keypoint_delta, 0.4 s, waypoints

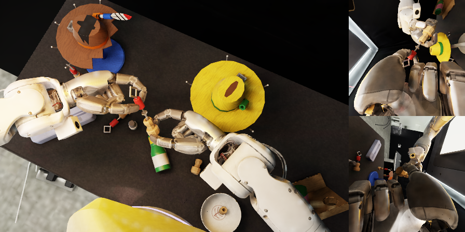R -47 684 116, -97 21 -10, -6 -63 -77, 26, tips -43 -77 194, -40 -112 198, -22 -78 100, -2 -81 93, 16 -87 81. L -74 625 168, 90 8 -44, 35 49 80, 13, tips -40 84 187, -39 110 193, -20 79 100, 0 81 94, 18 85 83. Camera 955, 0 98 22, 100 0 0

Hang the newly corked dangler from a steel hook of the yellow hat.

R496487511499487478502520518t500500500i500500500m500500500r500500500 L500500500495494489504507510i500500500
